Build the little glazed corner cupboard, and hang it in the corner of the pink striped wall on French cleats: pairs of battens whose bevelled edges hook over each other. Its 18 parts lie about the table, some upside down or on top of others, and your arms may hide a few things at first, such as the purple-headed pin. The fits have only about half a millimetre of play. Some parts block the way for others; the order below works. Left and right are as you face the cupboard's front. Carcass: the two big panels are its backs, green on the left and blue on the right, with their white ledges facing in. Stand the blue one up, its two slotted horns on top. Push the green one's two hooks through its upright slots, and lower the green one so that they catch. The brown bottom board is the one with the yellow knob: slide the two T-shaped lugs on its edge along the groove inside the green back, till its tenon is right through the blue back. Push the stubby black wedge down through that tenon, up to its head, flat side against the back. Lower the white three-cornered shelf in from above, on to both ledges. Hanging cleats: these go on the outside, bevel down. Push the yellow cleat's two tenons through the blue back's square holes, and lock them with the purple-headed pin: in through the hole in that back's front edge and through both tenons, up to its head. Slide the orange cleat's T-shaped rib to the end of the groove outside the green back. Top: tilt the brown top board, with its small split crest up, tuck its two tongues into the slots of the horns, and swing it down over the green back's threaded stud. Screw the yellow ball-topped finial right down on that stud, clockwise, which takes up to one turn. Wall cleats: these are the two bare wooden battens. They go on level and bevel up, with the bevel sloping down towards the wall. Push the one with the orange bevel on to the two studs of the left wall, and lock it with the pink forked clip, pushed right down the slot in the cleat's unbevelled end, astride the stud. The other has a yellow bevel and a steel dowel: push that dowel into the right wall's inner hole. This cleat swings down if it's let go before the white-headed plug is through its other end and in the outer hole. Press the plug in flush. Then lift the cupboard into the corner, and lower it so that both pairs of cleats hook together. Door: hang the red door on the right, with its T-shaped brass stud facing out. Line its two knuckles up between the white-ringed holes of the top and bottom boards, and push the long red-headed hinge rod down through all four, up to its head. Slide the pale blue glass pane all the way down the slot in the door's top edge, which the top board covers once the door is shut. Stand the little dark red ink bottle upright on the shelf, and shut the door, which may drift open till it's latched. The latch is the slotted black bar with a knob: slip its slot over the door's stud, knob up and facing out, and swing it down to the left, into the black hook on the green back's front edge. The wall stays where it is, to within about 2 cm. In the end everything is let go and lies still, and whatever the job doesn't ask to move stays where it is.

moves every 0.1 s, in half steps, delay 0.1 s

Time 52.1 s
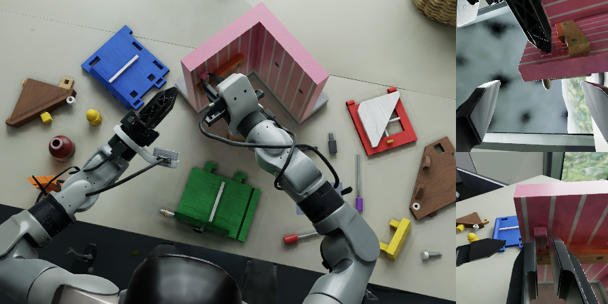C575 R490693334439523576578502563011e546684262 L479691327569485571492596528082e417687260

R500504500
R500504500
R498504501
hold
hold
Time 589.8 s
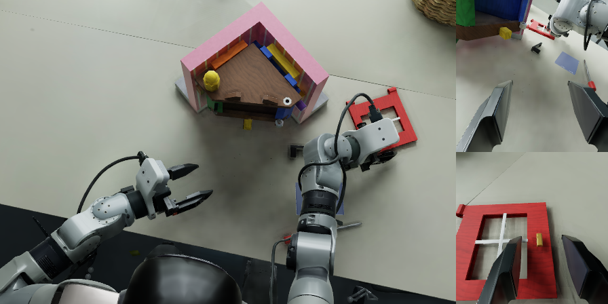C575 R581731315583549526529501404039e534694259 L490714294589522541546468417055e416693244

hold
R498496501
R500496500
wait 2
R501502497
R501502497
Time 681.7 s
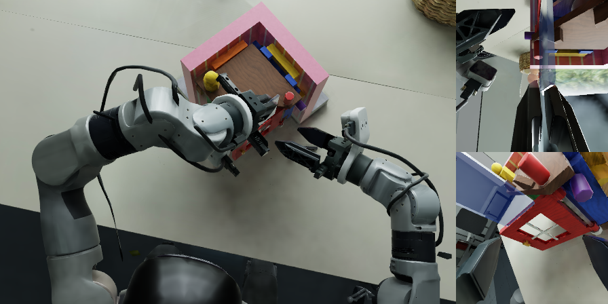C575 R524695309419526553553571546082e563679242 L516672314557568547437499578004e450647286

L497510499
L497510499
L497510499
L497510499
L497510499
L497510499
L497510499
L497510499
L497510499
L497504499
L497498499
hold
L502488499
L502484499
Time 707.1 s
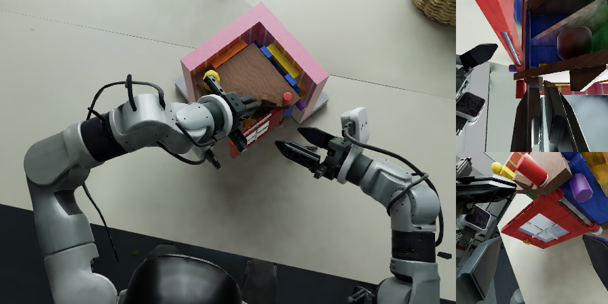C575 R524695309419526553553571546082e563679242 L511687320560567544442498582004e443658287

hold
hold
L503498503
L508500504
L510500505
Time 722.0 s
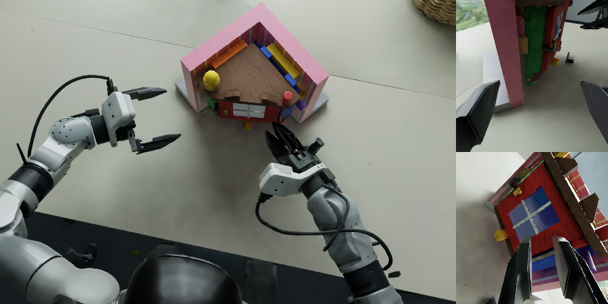C575 R518700313445522580536420547019e560690231 L476703322593519531532500405082e418675269

R513522495500482458500
R515524495500482458500
R515524495500482458500
R516522497500484458500
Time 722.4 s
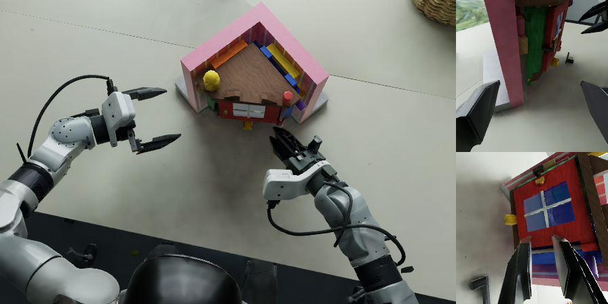C575 R519704312442536573510414550019e562686233 L476703322593519531532500405082e418675269

R516522497500484458500
R518522496500484458500
R518522498500484458500
R518522498500484458500
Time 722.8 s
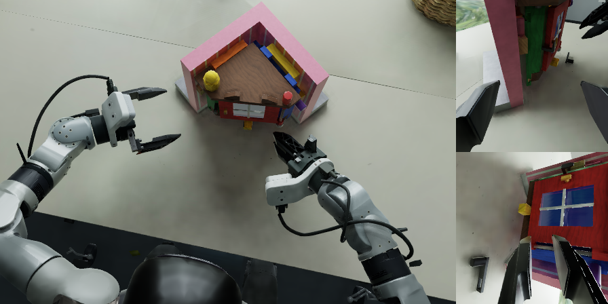C575 R521707311445550567483415549019e564682236 L476703322593519531532500405082e418675269

R521522499500484458500
R523522498500484458500
R523522498500484458500
R522522496500484458500
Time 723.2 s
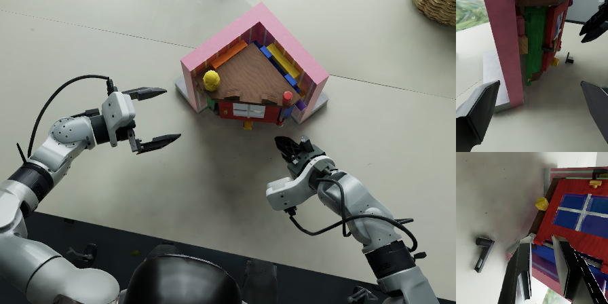C575 R522711309451562561457422545019e565679238 L476703322593519531532500405082e418675269

R523522498502486457500
R523520498502486457500
R521518499502484457500
R521518499502484457500
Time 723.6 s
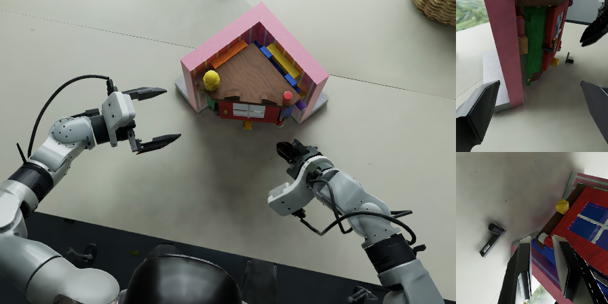C575 R524715308460573556434435538019e565677241 L476703322593519531532500405082e418675269

R523518498501484455500
R523518498502484457500
R519518500502484457500
R519518500502484457500
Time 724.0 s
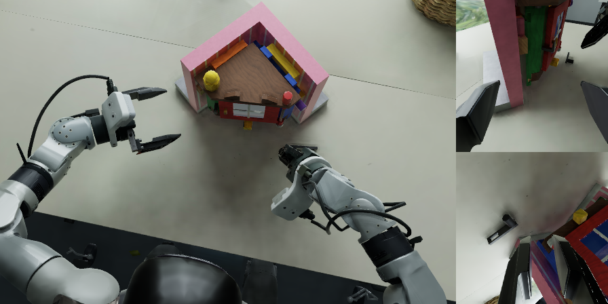C575 R526718307471580552418451531019e564675243 L476703322593519531532500405082e418675269

R520516502502484457500
R522516501502484457500
R520516502501484460500
R520514502502486463500
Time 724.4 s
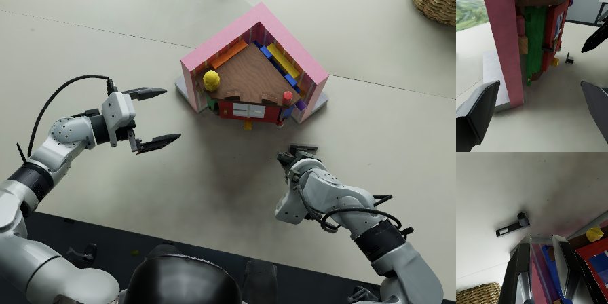C575 R528721305486586550406472520019e563675246 L476703322593519531532500405082e418675269

R518508502502490470500e493508509
R518508502503490471500e493510509
R515506505505490471500
R517504507505492471500
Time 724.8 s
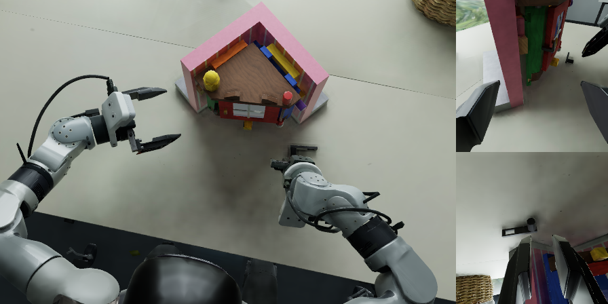C575 R530724304498587549401491511019e562676248 L476703322593519531532500405082e418675269

R513500506504496482500
R509496507503500490500
R507494508
R508494510
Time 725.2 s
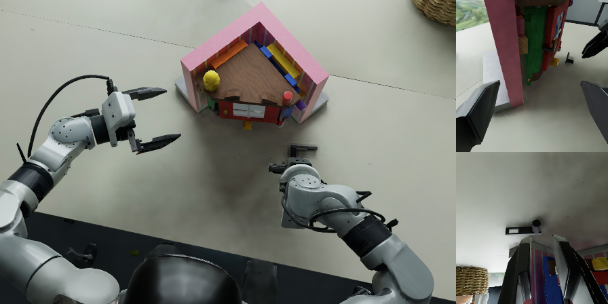C575 R531725304502587549400498508019e561677249 L476703322593519531532500405082e418675269

R506494511
R506494511
R505496507
R504496505
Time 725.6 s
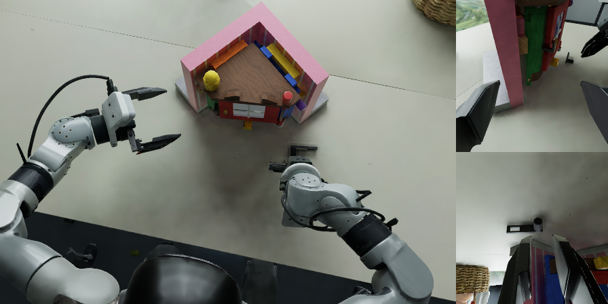C575 R531725305503587550400499508019e561676249 L476703322593519531532500405082e418675269

R503498503
hold
hold
hold
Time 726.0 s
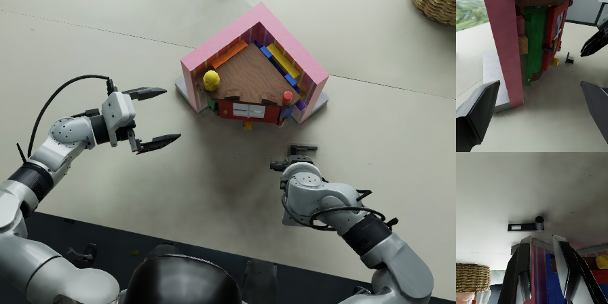C575 R532724305504587550400500509019e561677249 L476703322593519531532500405082e418675269

hold
R501512508
R501524515
R501526515
R502526512
R501524510
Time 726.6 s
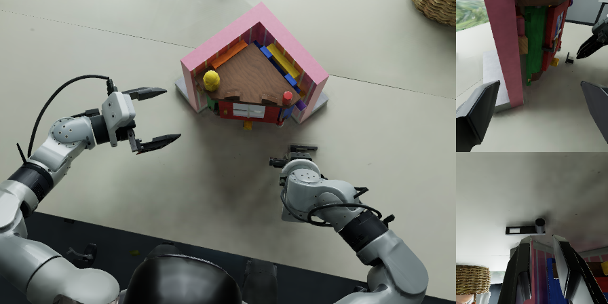C575 R532728308504586550400500509019e560678250 L476703322593519531532500405082e418675269

R501520508
R503518508
R501516508
R499512504
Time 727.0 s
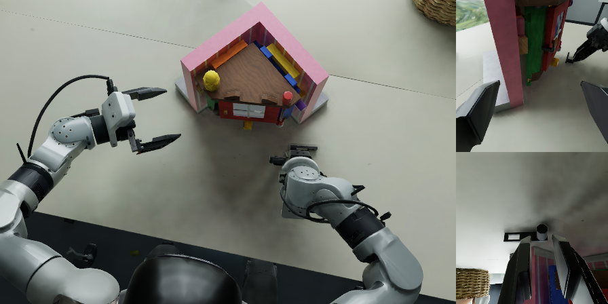C575 R532730309505586550400500509019e559679251 L476703322593519531532500405082e418675269

R499512504
R500512506
R499510504
R499506503
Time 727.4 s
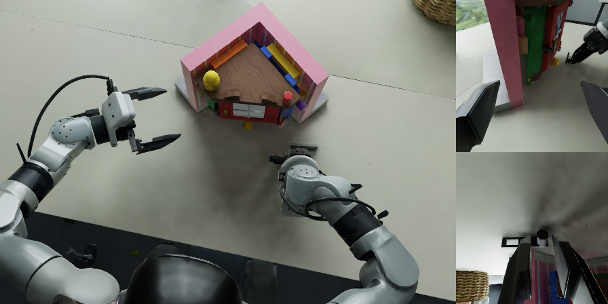C575 R532733310505586550400500510019e558680252 L476703322593519531532500405082e418675269

hold
hold
hold
hold
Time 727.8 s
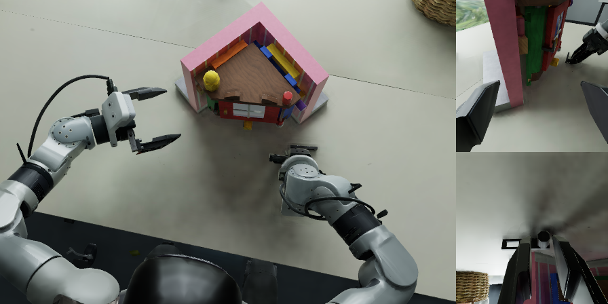C575 R532733310505586550400500509019e558680252 L476703322593519531532500405082e418675269

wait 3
R500500500498502501480
R500500500498502501480
R502500499498502501489
R501500497500500500490
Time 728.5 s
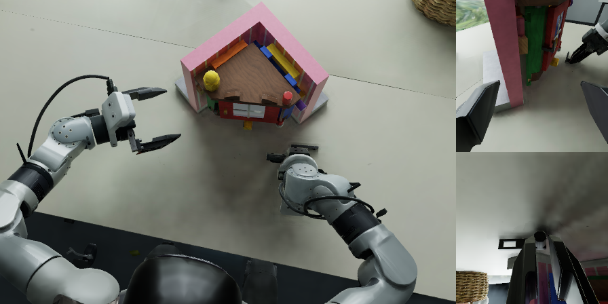C575 R532733311505586550400500509011e557680253 L476703322593519531532500405082e418675269

R499500498500500500490
hold
hold
hold
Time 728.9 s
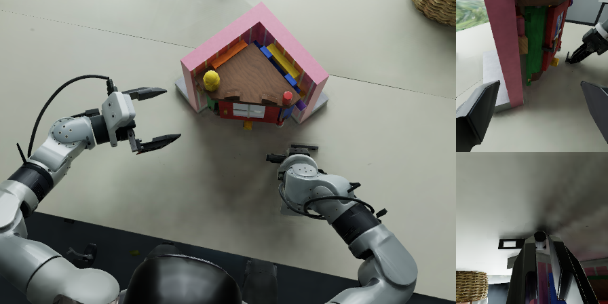C575 R532733311505586550400500509011e558680252 L476703322593519531532500405082e418675269

hold
R500486500
R500470500
R495450485501500510490
R489440470503498520490
R481446454505498532490
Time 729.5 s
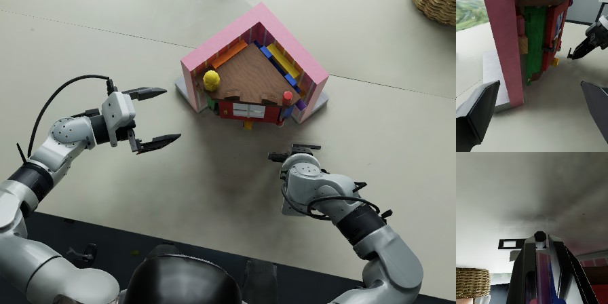C575 R533728309503586550401498510011e559678251 L476703322593519531532500405082e418675269

R471458447504496541490
R465464449506496547490
R463460456508498548490
R462460465508498548490
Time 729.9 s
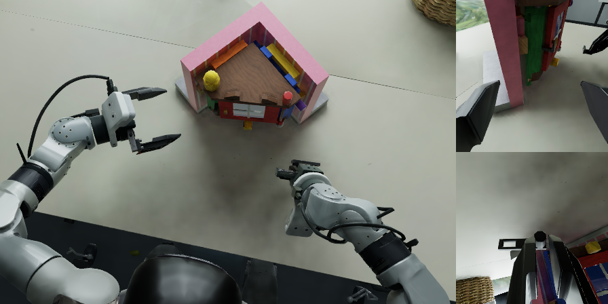C575 R530722299484585551403476510011e565674240 L476703322593519531532500405082e418675269

R462460471508498548490
R463460479508498548490
R464462483506498547490
R461462492506498547490
